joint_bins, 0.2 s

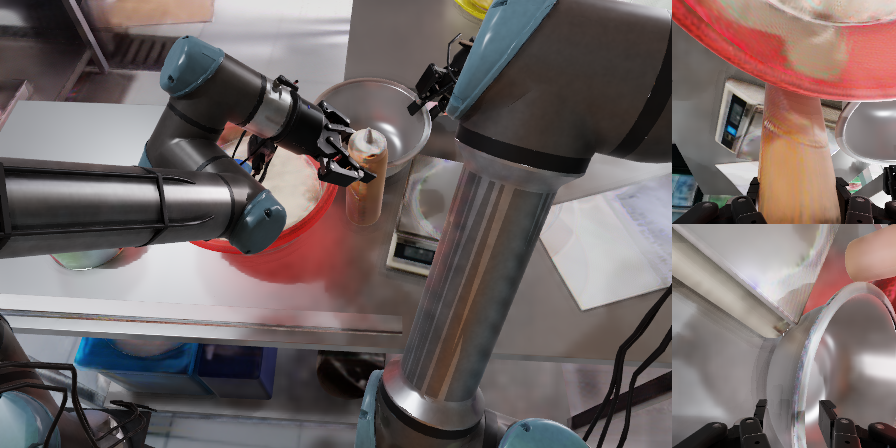R joints 73 -53 80 -92 -57 -41, 656 -214 89, -18 62 -76, -22 73 65, 46. L joints 47 -78 123 -176 -118 28, 438 -101 195, 11 -74 -67, 99 14 0, 58. Camera -46 -83 781, 53 3 -85, 5 -100 -1

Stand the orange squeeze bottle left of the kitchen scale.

128 128 128 128 128 128 134 128 133 130 122 128 128 54
